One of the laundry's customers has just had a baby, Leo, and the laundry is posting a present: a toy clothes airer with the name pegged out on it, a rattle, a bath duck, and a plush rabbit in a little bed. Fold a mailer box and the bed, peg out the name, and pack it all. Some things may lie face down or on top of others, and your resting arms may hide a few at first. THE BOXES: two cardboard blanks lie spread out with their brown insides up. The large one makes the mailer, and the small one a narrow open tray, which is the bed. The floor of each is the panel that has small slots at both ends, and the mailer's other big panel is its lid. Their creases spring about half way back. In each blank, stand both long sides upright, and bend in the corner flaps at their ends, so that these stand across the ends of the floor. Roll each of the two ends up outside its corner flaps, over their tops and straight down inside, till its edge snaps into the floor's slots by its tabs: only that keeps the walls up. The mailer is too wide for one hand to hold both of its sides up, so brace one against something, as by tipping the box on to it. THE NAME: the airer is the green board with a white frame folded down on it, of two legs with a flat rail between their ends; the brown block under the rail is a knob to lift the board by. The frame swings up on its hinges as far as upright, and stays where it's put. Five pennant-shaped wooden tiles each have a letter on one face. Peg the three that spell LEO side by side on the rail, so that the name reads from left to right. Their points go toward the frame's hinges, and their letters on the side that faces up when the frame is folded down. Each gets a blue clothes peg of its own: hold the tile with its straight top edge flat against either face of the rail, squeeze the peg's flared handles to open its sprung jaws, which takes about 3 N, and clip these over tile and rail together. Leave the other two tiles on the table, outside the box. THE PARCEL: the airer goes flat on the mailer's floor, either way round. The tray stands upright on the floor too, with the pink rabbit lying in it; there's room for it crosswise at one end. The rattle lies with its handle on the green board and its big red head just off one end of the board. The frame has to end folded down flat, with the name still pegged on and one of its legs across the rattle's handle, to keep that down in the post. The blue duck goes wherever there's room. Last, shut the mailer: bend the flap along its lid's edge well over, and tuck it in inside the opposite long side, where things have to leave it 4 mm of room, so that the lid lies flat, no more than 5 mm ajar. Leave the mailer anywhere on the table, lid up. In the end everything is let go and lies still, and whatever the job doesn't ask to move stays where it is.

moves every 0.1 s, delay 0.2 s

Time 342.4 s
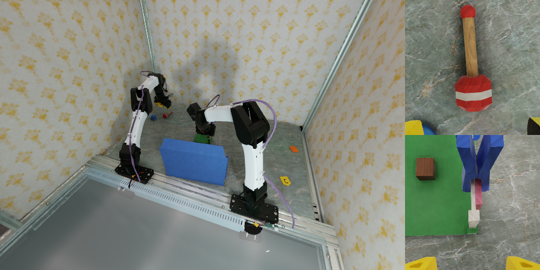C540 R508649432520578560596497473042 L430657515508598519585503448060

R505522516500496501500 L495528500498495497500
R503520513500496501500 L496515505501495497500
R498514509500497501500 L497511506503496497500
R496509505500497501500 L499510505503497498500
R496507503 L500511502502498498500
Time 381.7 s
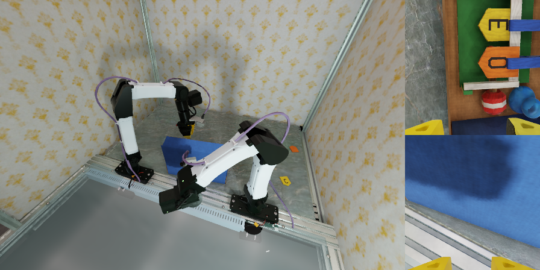C540 R487645354489554584599498515024 L485639412521595477480481404037

R502490522500503501500 L538479523499501482500
R503490522500503502500 L537479523500501483500
R505488528499506501500 L534480523500501484500
R506487534497509501500 L531482520500501485500
R506488532497509500500 L527483516500501486500
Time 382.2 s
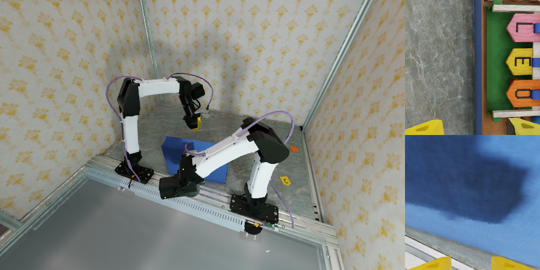C540 R488643362494554584600498508024 L495634420534591477481483403037

R503489534495509502500 L521487512500501488500
R501492536493509504500 L517489508500502490500
R500493532494508504500 L515489507500502491500
R500499534493508504500 L515490507501502492500
R498506534493507504500 L514490507501502492500
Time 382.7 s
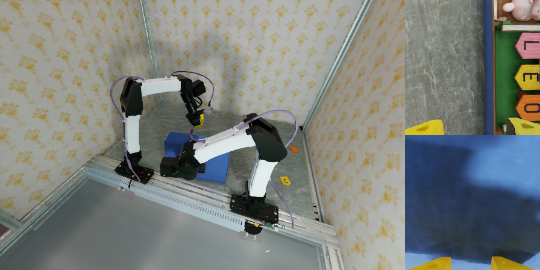C540 R492642374507558581600495495024 L499632423539589477480483403037

R496507526494505504500 L514490507501501492500
R495513527495505504500 L511492506501501493500
R493518525495505504500 L508495504501501496500
R493522524496503503500 L505498502
R494522522498502503500 L502499501
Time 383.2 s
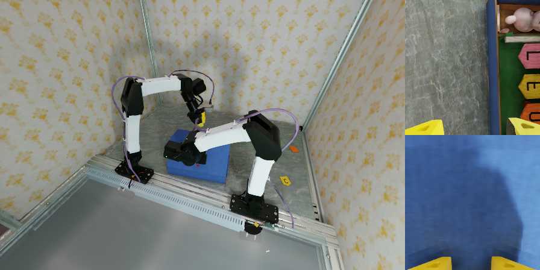C540 R496645386517565574598496481024 L501630425544587476479485404037

R492514514499499503500
R494510508
R492509491500499501530
R491510475500499501530
R490510463500500500516
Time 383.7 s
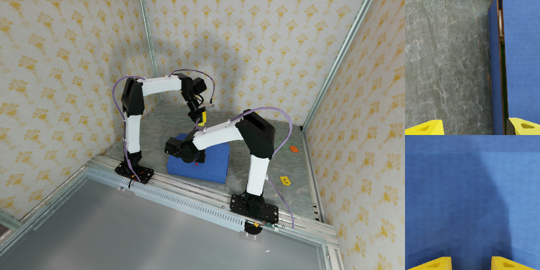C540 R495650391518567572598498478031 L503630425545586476478485404037

R496508470
R500507471500503498534
R500505469500504499533
R497504464501504499516
R497502473501503500500
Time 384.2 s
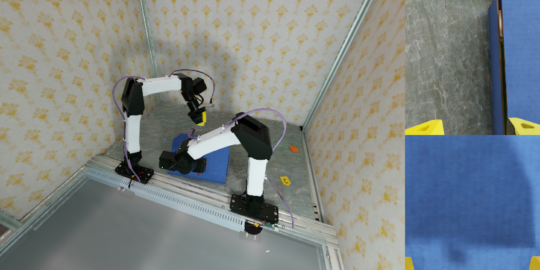C540 R490653379515568572598498481078 L503630425545586476478485404037

R501510484501505500500
R504517492500505499500
R503522494500504498500
R503521494500502498500
R503519498
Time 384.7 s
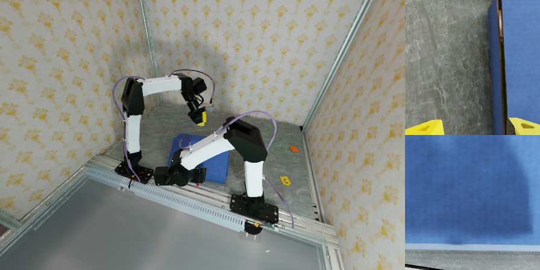C540 R488657369515567572598500480086 L503630425545586476478485404037

R504517502
R503517505
R503514505
R503511507
R504509510
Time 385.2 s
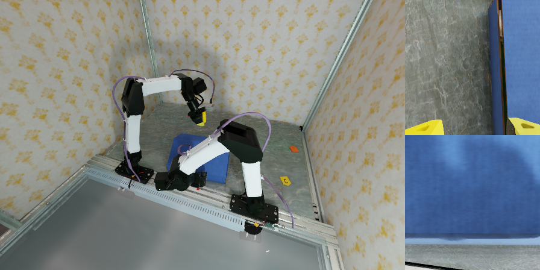C540 R489661368516567572598499479086 L503630425545586476478485404037

R505508512
R505507512
R503505509
R503504506
R502503504
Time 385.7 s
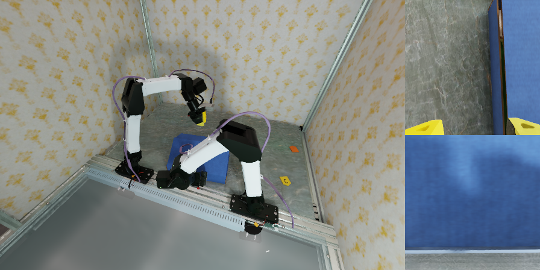C540 R489663370516567572598500478086 L503630425545586476478485404037

R503503504
R503503504
R503503504
R503502503
R502501502
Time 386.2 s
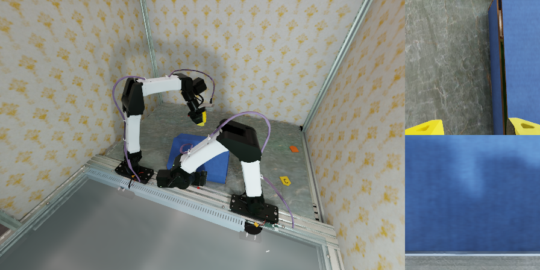C540 R489664371516568572598500479086 L503630425545586476478485404037

hold
hold
hold
hold
L500512501494500505500
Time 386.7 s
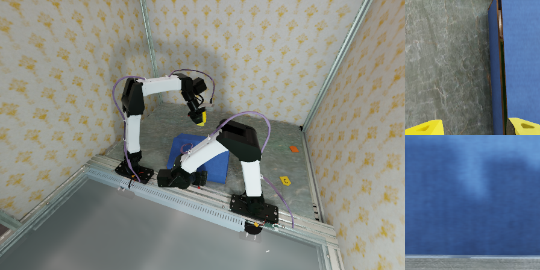C540 R490664372516568572598499479086 L503630425545586476478485404037

L500523501488501509500
L500533501483502513500
L496537499481502515500
L493528495482502513500
L493518490485502508500
L493512487488502505500
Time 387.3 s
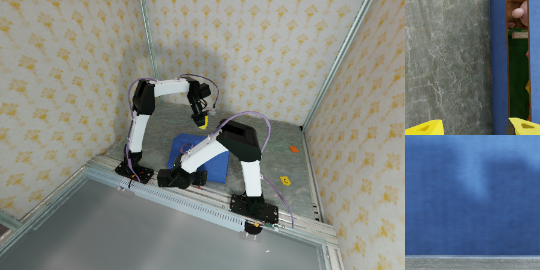C540 R490664372516568572598498479086 L504639428534588467480473406037

L494511487490501503500
L495511489491501503500
L495514488491501503495
L494517487492501503495
L494519486492501503494
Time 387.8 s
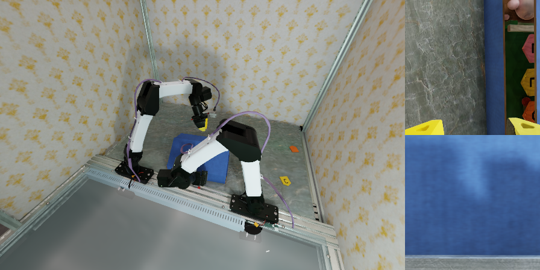C540 R490664372516568572598498479086 L504642427531587462480467408037

L495519486493501502494
L498514489494501500494
L500509490495500500494
L500505492495500499494
L500504491495500499500
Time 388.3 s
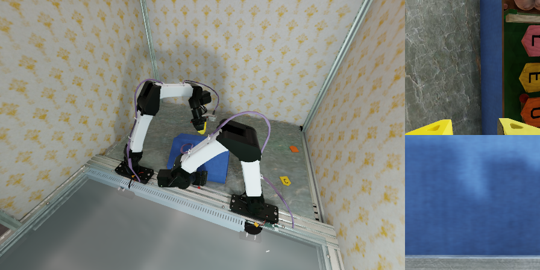C540 R490664372516568572598498479086 L502646426528587459481464409025

L499504491495500500500
L499504491495500500500
L499503493496500500500
L500501495497500499500
L500500497
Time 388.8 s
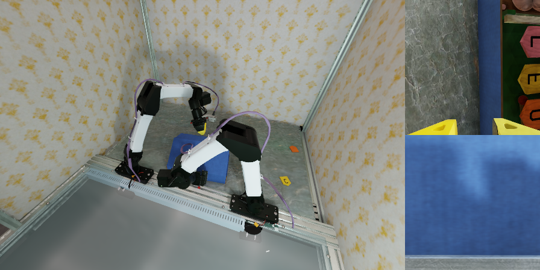C540 R490664372516568572598498479086 L502647425528586458481462410021

hold
hold
hold
hold
L499499498
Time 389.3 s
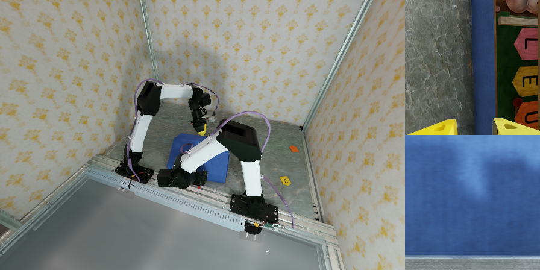C540 R490664372516567572598499479086 L502648424529585456481460411021

L499498496
L498496494
L499493494
L499494491
L499494488
L499496486
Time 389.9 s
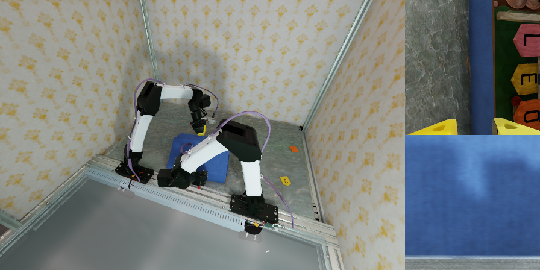C540 R490664372516567572598499479086 L501649423527585454481458411021

L498498483
L497501479
L496503476498501503500
L497509481499501503500
L499513488
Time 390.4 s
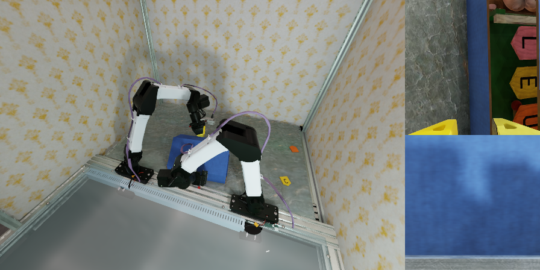C540 R490664372516567572598499479086 L500649421531585457480462410020

L500517494
L501520497502500501500
L501523497
L501526498
L500523496
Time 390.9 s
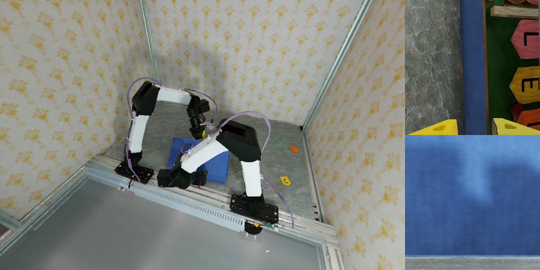C540 R490664372516567572598499479086 L500656417530585457480461410020

L500522494
L499517494
L499513494500500503500
L501508501501500503500
L502504508502500504500
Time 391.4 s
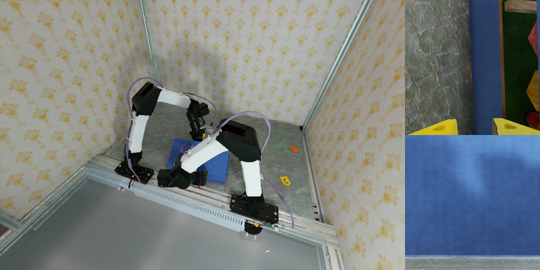C540 R490664372516567572598499479086 L500661417532585458479463409020

L503501514502500504500
L505499521503500503500
L501482517506500503514
L497467512508500503514
L492461498507500504526
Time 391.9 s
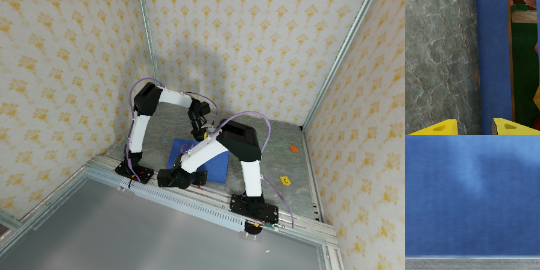C540 R490664372516567572598499479086 L502660419533585459478464409020

L489457486507500503520
L487463477505500503532
L488472473503500503523
L486486475501498505511
L485496480499497507500
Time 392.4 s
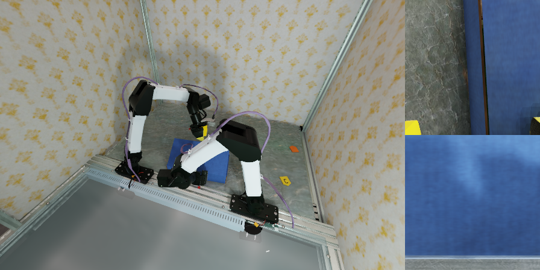C540 R490664372516567572598499479086 L502648418533587463477470408064

L488497484500497506500
L491499490501498504500
L493501494502498503500
L494503498503498502500
L497504500503498501500
